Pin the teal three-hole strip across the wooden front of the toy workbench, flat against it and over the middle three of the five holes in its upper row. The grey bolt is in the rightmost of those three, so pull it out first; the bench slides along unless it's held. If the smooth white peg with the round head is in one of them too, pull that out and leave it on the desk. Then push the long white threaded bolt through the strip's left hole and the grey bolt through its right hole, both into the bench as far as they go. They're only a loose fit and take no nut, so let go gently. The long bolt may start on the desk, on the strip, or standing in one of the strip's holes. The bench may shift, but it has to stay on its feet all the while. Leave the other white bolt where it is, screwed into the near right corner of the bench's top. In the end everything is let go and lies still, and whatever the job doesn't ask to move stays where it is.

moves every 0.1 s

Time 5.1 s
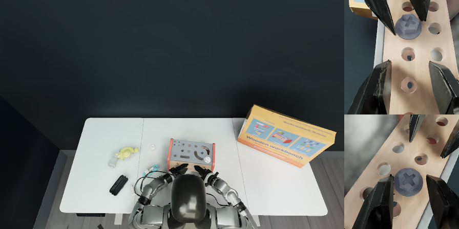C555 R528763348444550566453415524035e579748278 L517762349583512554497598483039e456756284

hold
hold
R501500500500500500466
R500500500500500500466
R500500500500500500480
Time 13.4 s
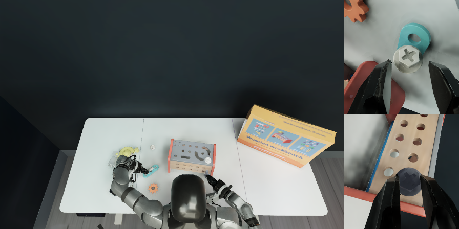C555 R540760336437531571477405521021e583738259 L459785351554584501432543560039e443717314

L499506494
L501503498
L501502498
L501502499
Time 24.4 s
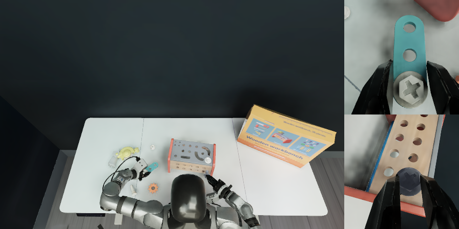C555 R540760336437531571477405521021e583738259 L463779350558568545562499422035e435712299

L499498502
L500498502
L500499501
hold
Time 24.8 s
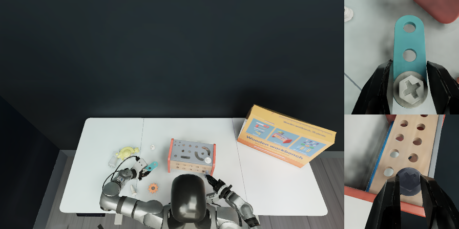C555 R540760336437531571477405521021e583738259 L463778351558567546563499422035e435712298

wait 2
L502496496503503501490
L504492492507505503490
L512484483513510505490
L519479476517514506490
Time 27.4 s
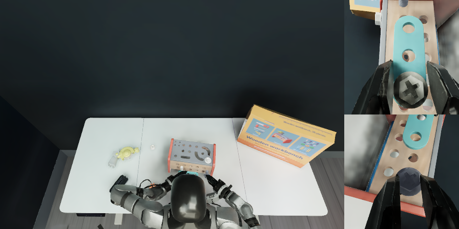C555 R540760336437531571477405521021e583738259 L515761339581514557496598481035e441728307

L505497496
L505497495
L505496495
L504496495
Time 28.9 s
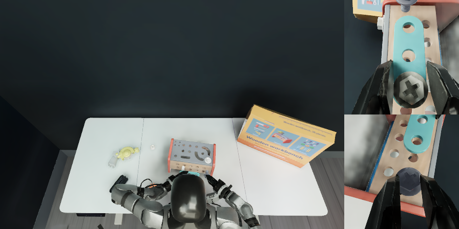C555 R540760336437531571477405521021e583738259 L517761339583512555497598483035e441728308

L503498504
L502499504
L501499504
L500499504
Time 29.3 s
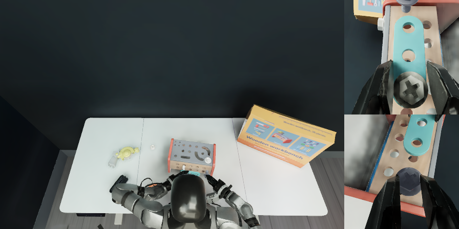C555 R540760336437531571477405521021e583738259 L517761340583511554498599483035e442728308

L501499504
L501499504
L501499504
L500499504
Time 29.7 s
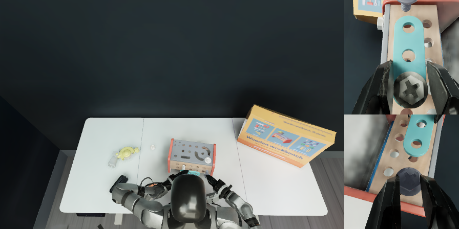C555 R540760336437531571477405521021e583738259 L517761340583511554498599483035e442728309

L501499505
L501498504
L501498504
L500498503
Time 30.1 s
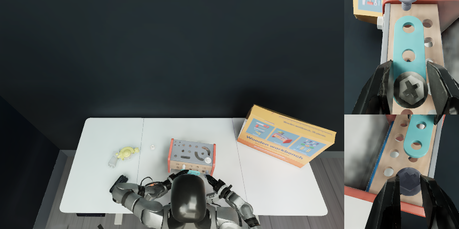C555 R540760336437531571477405521021e583738259 L518761341583511554498599483035e442728309

L500499503
L500499502
L500499503
L500498502
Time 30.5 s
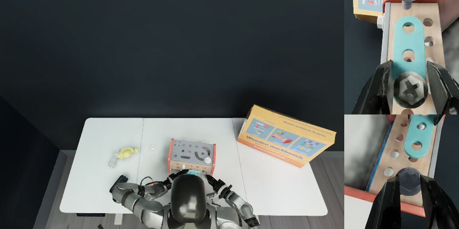C555 R540760336437531571477405521021e583738259 L517761341583511554498599483035e442728309

hold
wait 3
L500500501
L500501502
L500502505501500501490
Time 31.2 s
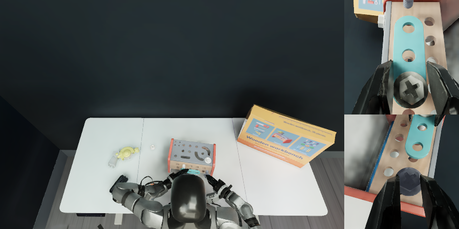C555 R540760336437531571477405521021e583738259 L517761342583511554498599483035e442728309

L501503508
L502503510
L502503512
R495500501500501502490 L502503512
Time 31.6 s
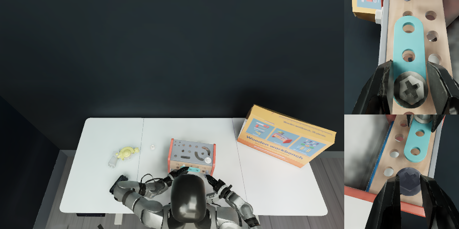C555 R540760336437531571477405522021e583738259 L518762346583511554497599484035e444728311

R490500502500501504490 L502503512
R482501503501502508490 L502502510
R477501504502502510490 L501501508
R475502503502502510490 L501501505
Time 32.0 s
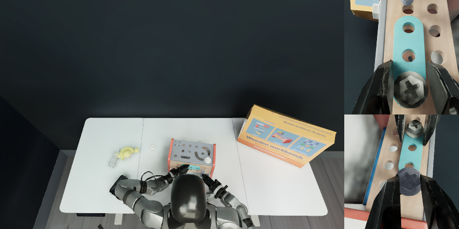C555 R534761337436524573488403521021e579742259 L519762348583511554497599484035e445729312

R475503503501501510490 L500500503
R479502502501501508490 L500500502
R484502501501500506490
R490501500 L500500502
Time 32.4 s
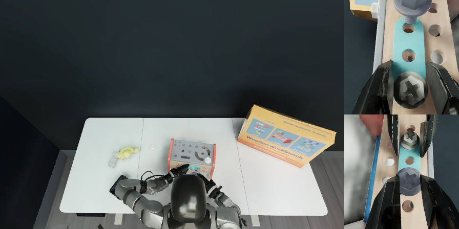C555 R529761338436517575497402520021e574747260 L519763349584511554497599484035e445729312

R494500500
R496499500
R497499500
R497499500
R497499499
R497499499
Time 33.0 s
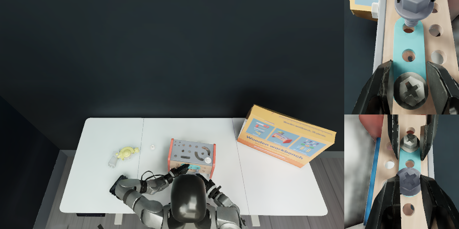C555 R528762338436517575497402520021e574747260 L519763349584511554497599484035e445729312

hold
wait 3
R500499501
R500498503499500500490
R501499504
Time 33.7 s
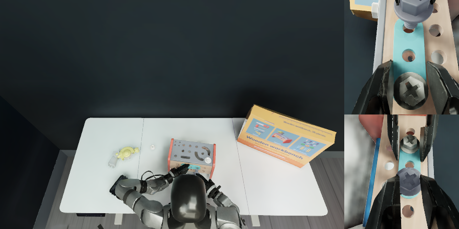C555 R527761338435517574497402520021e574747261 L519763349584511554497599484035e445729312

R501498504498501501490
R502499504
R502499504
R502499505
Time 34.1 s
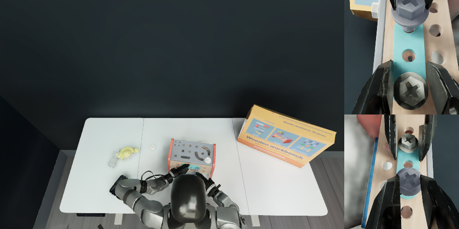C555 R527761339435517574497402521021e574748262 L519763349584511554497599484035e445729312

R502501506
R503502506
R503503506
R504503508
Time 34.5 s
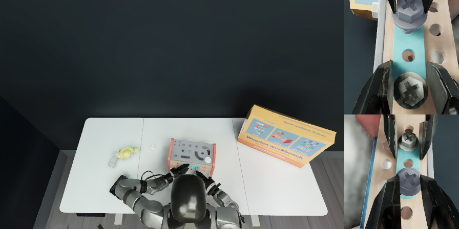C555 R527761341435517574497402521021e574748263 L519762349583511554497599484035e445729312

R504503510
R504502512
R504503511
R504503509
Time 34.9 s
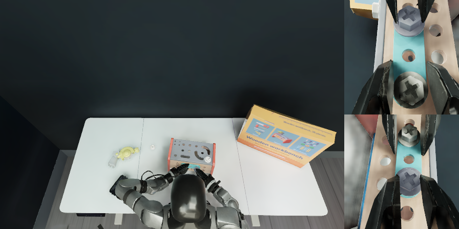C555 R528762345436517574497402521021e574749266 L518762350583511555497599484035e445729312

R504502507
R503501505
R503501504
R503501503
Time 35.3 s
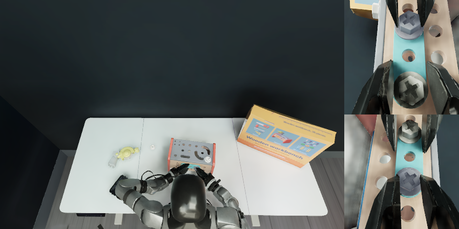C555 R528762346436517575498402521021e574750268 L519762349583511554497599484035e445729312

R502501502
R502500502
R502500502
R502500502
R502500501
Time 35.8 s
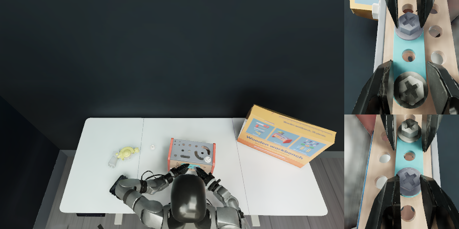C555 R528762346436517575498402521021e574750268 L519762349583511554497599484035e445729312

hold
hold
R501500501499500500516 L500500500500500500514
R501500501500500500517 L500500500500500500511
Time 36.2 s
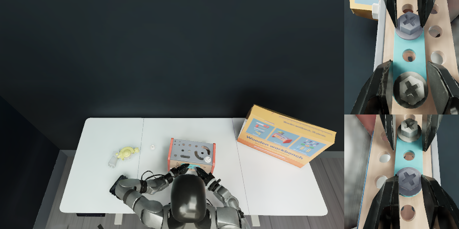C555 R529762346436518574498402522028e574750268 L519762349583511554497599484040e445729312

R501500500500500500513 L500500500500500500508
hold
hold
hold
